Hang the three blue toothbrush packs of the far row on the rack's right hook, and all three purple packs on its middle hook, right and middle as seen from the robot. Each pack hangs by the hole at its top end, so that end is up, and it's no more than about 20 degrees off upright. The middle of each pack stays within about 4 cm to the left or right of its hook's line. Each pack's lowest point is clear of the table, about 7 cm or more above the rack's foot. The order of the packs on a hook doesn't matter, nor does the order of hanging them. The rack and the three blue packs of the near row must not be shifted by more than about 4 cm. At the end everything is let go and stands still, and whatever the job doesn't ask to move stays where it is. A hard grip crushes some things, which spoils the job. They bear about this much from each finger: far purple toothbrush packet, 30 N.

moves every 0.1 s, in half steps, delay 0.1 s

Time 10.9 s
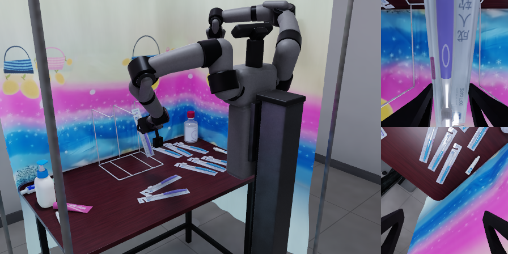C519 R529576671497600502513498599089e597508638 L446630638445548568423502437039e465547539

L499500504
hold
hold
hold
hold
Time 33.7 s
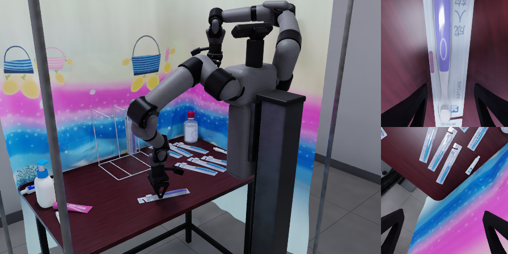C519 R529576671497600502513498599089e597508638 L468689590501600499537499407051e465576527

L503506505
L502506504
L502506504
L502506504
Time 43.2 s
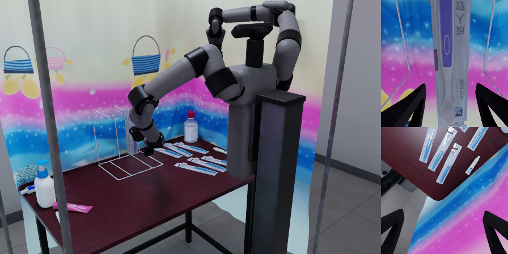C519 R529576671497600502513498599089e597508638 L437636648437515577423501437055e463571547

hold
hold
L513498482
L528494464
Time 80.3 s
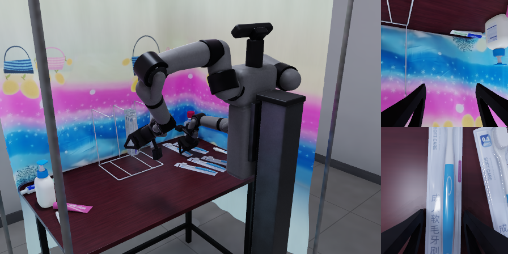C519 R492690705466586538574499568045e559619630 L439632594425557534458500409055e474540516

R500502500500500500495
R500502500500500500495
R501502498500500500492
R501502498500500500492
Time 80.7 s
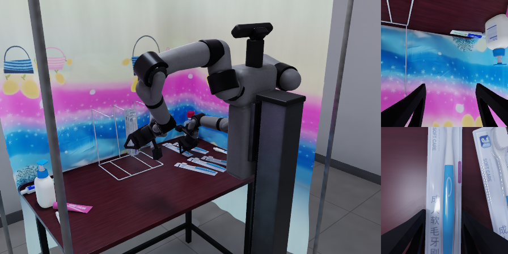C519 R492690706466586538574499568040e559618630 L439632594425557534458500409055e474540516

R501502498500500500495
R501502498500500500495
R501500498500500500506
hold
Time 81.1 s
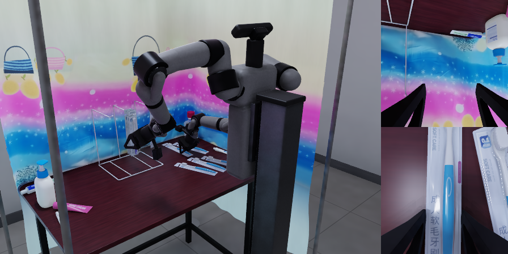C519 R492690706466586538574499568039e559618630 L439632594425557534458500409055e474540516

hold
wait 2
R504480493500498500500
R503456487502496501500
R504432461509484511500
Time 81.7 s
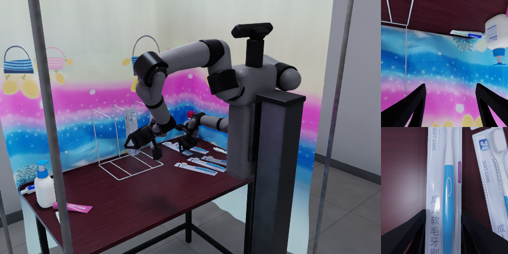C519 R491687705465585539573499568039e562620628 L439632594425557534458500409055e474540516

R513428438513474516500
R527432410518472526500
R533430402523474532500
R527422394529480543500
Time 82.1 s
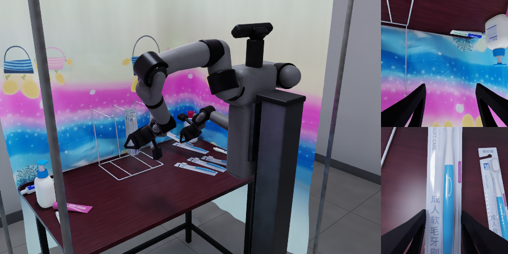C519 R492668694446573542561500579039e578628619 L439632594425557534458500409055e474540516

R523420396531488547500
R521420395531492550500
R523422396530492549500
R497436392531498544500
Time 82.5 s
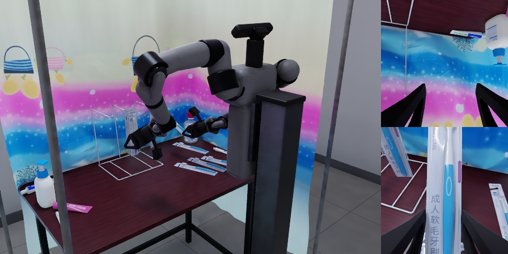C519 R495649675421537549553501585039e600632600 L439632594425557534458500409055e474540516

R471454386529506540500e525490440
R450482398518512531500e482498450
R474498454508510512500e485502484 Le500500500
R491498492502504504500e497502516 Le500500500
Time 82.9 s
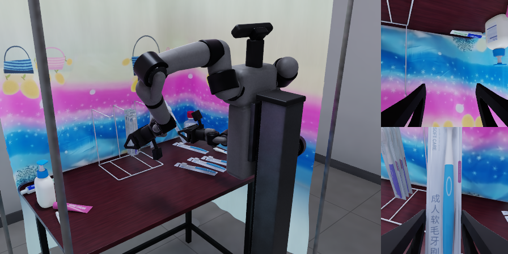C519 R489641654417509555555500583039e606631589 L439632594425557534458500409055e474540516

R502490513e510500535 Le500500500
R499494504e512498539 Le500500500
R475492474506506508500
R461504472508504512500
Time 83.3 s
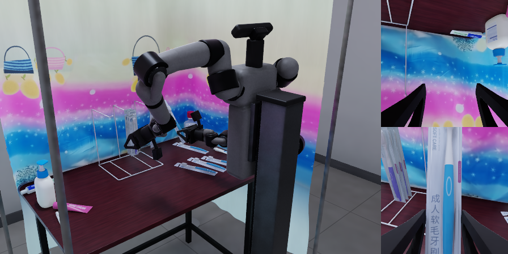C519 R488640654418506557557499582039e605631592 L439632594425557534458500409055e474540516

R472508487504502508500e476504513 Le500500500
R483506514505502504500
R487494512505502504500
R493506505
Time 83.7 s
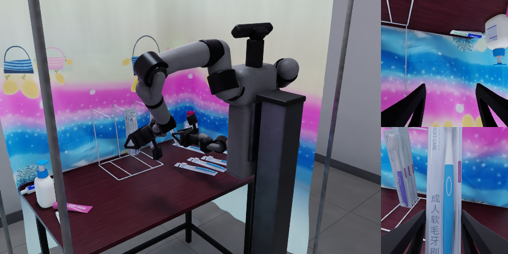C519 R483642650418500558558499582039e601632594 L439632594425557534458500409055e474540516

hold
R502498504
R502496504
R500496503
hold
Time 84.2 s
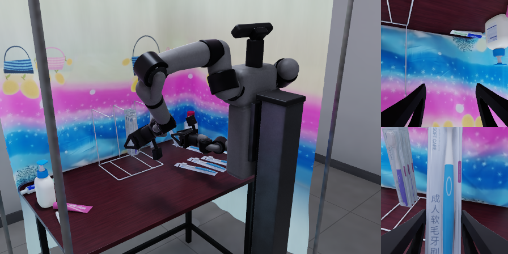C519 R483642651419500558558499581039e600632594 L439632594425557534458500409055e474540516

hold
hold
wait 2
R496506505
R492510506500498503500
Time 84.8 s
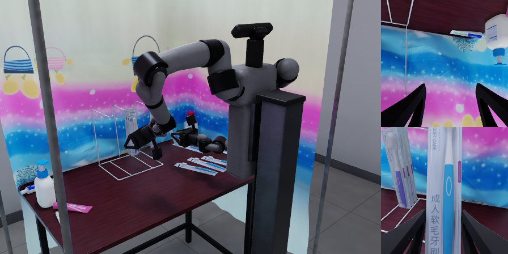C519 R482642651419500558558499581039e600632595 L439632594425557534458500409055e474540516

R495508506
R495504509e489502491
R491504511e487502491
R492506509
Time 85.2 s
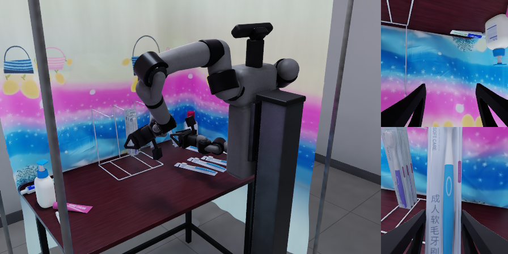C519 R481643652419499558558500581039e599632595 L439632594425557534458500409055e474540516

R495510503500498500500
R495508506
R496504507
R499500504
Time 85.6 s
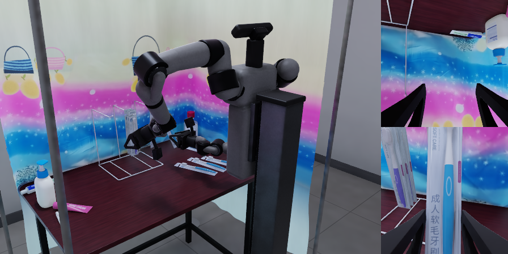C519 R480645653418499558558500582039e597632595 L439632594425557534458500409055e474540516

hold
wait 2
R496500505
R494502508500498503500
R491504508
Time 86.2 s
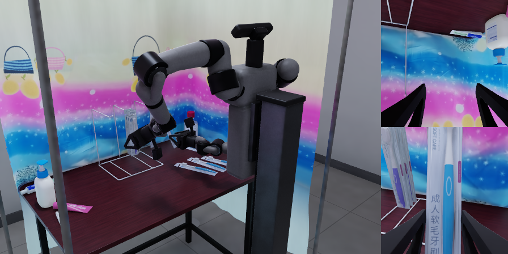C519 R480645653418499558558500582039e597632595 L439632594425557534458500409055e474540516

R494506508
R492504506
R492504506
R492504509
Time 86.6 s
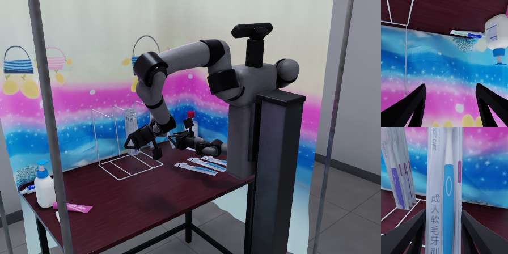C519 R478646654418498557557501582039e595633596 L439632594425557534458500409055e474540516

R494506508500498503500
R494506508
R492506506
R491504508
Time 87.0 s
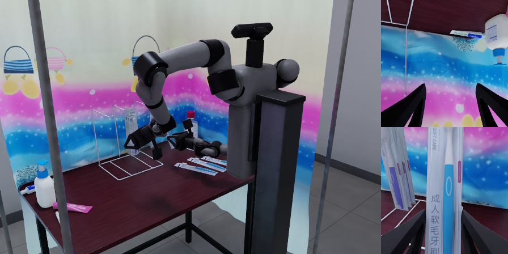C519 R477647656417497556556501583039e593633596 L439632594425557534458500409055e474540516

R492504509
R495502506
hold
hold
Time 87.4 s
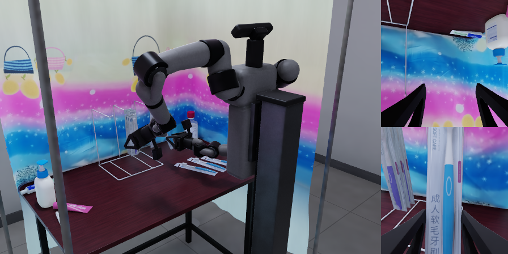C519 R476648657417497556556501583039e591633597 L439632594425557534458500409055e474540516

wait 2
R487508512505500507500
R476516522508500512500
R467516530510500513500
R465508528510500513500
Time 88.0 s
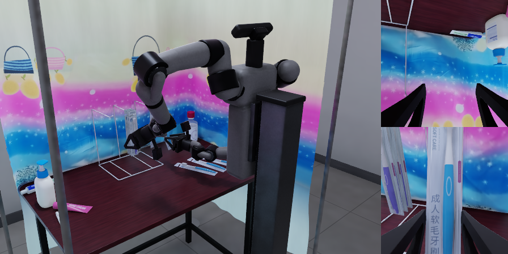C519 R474650659418491556556502583039e588633599 L439632594425557534458500409055e474540516

R466506531510500513500e432494513
R479502519508500506500e458494512 Le500500500
R476502516506500508500
R484500510505500507517
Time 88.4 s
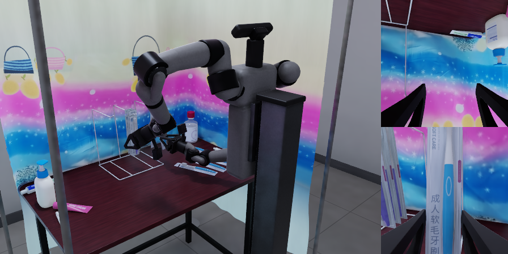C519 R467652664419480555555502583039e576632602 L439632594425557534458500409055e474540516

R494502508502500501517
R496494499501500498512
hold
R498504496
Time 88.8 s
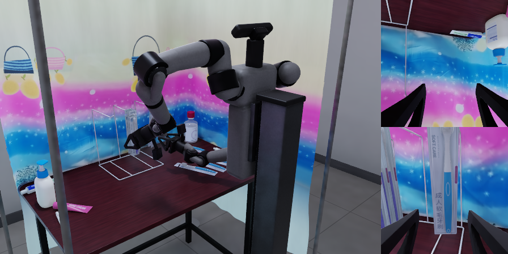C519 R467651666420477555556502583055e573631605 L439632594425557534458500409055e474540516

R500504494
R498502496
R521506497
R545510499
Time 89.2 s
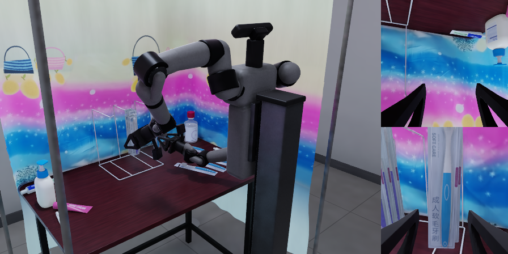C519 R466651666419477554555502583055e575632604 L439632594425557534458500409055e474540516

R579518515493502489500
R599530526486502480500e593512453
R607524554476502467500e600506459
R608528576465504455500
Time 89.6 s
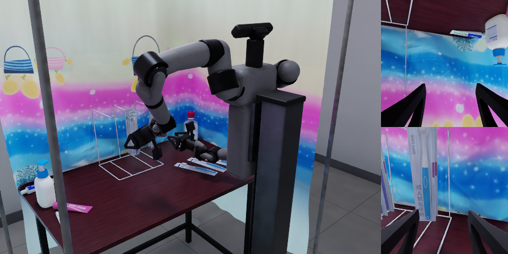C519 R481653671418488557557501582055e588633601 L439632594425557534458500409055e474540516

R602512587466502450500
R601510594469504450500
R589514586466502450500
R580512589466502450500
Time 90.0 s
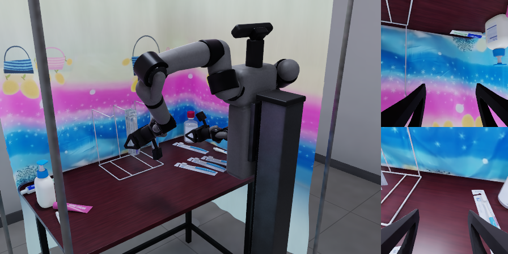C519 R502658689424532557561501579055e601632604 L439632594425557534458500409055e474540516

R557516585468498452500
R536524578468496452500
R517540570466494453500
R508544565468494454500
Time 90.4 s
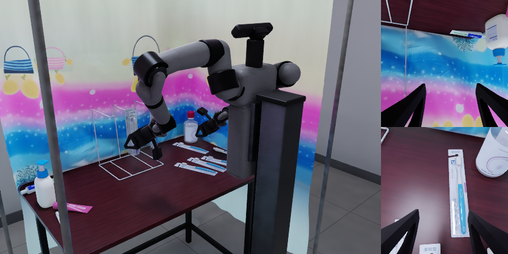C519 R513663702440565546560500580055e600628620 L439632594425557534458500409055e474540516

R494548550476494467500
R489550543485496477500
R490548528493498489500
R484542510
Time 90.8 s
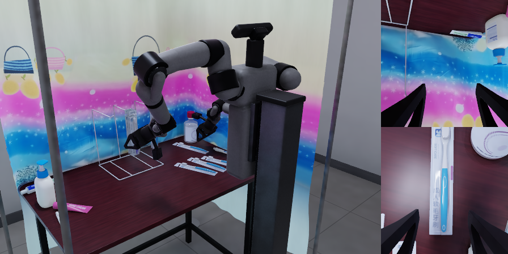C519 R515676713460587529558499582055e589618640 L439632594425557534458500409055e474540516

R486518504
R492504504
R496494505
R493492505
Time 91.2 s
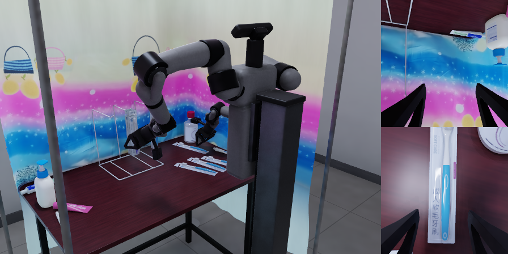C519 R514681713461588528558500582055e587618641 L439632594425557534458500409055e474540516

R496496502
R497496503
R497498503
hold
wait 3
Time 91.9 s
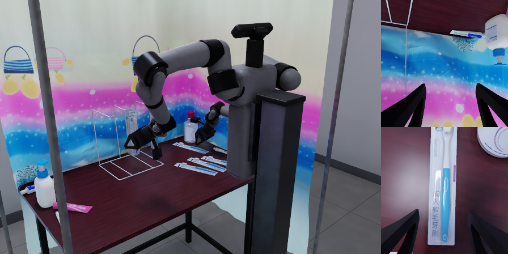C519 R513681714460587528557500582055e586617641 L439632594425557534458500409055e474540516

R497514500500500500495
R494526500500500500495
R494532498
R495526496
R493516499
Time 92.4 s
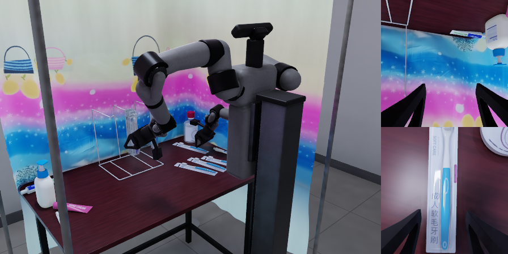C519 R513685714460587529557500582050e585617641 L439632594425557534458500409055e474540516

R496514502
R496514499
R497514497
R496514499
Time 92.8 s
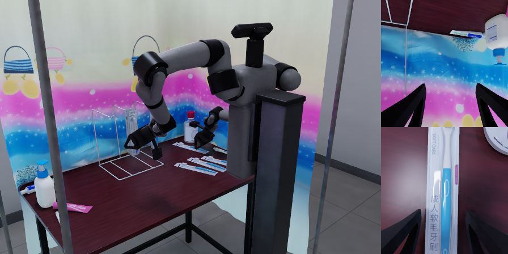C519 R512687714460587529557499582050e583617641 L439632594425557534458500409055e474540516

R496510499
R497508500
R498504499
hold
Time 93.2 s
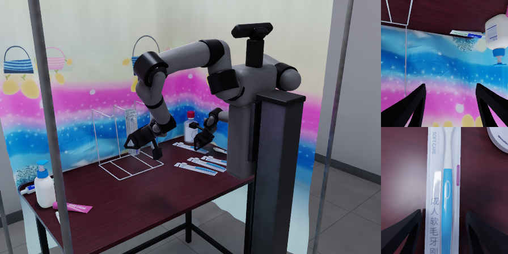C519 R511689715459587529557500582050e582617641 L439632594425557534458500409055e474540516

hold
R500504497
R500504497
hold
hold
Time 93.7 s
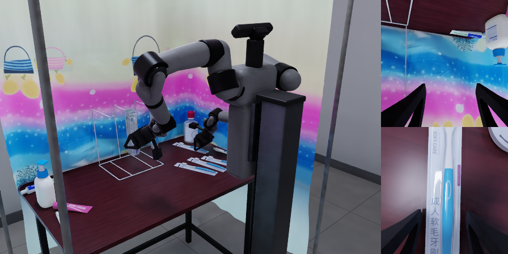C519 R511689714460587529557500582050e582617641 L439632594425557534458500409055e474540516

hold
R500502500500500500495
R500504500500500500495
R500504500
R499504502
R499504502
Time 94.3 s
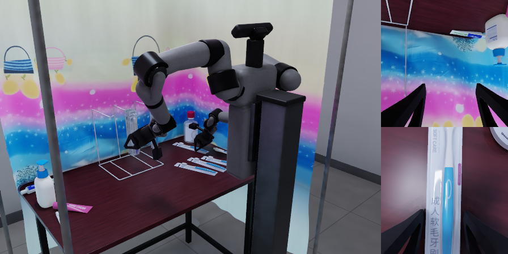C519 R511690714460587529557500582045e581617641 L439632594425557534458500409055e474540516

R499504502
R499502502500500500495
R500502500500500500495
R500502500500500500492
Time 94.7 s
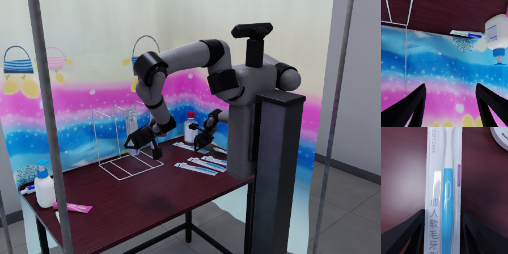C519 R511690715460587529557499582042e581617641 L439632594425557534458500409055e474540516

R500502500500500500492
R501500498500500500495
R501502498498500499495
R501502498498500499506
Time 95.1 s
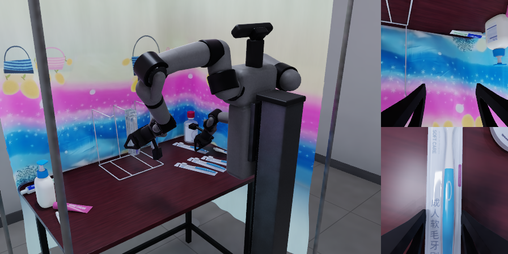C519 R511690715460587529557499582039e581617641 L439632594425557534458500409055e474540516

hold
hold
hold
R502476491502500501500
R504450485502498504500
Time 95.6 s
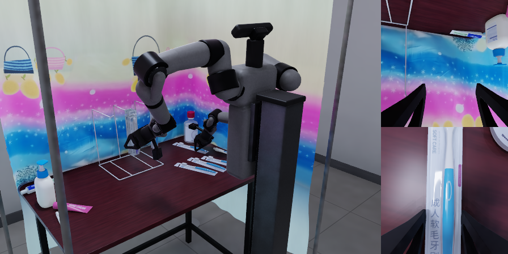C519 R511690715460587529557499582039e581617641 L439632594425557534458500409055e474540516

R505422457508494515500
R521422432514494520500
R513426398518494531500
R500430385520496538500
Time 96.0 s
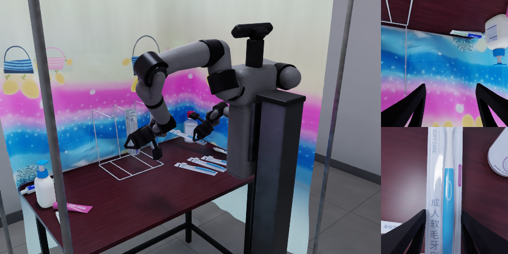C519 R509671706446577534553499585039e594622633 L439632594425557534458500409055e474540516

R480424381523498543500
R469418388525500548500
R464416388527500549500
R467418388526500546500
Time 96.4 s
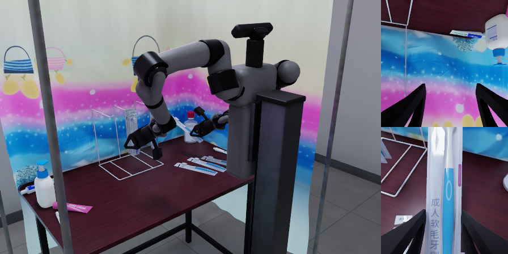C519 R504656686427553543551500586039e606629614 L439632594425557534458500409055e474540516

R456432384526504543500e523500430
R447444387526510540500e494504432
R442472398520514532500
R442490417515518526500
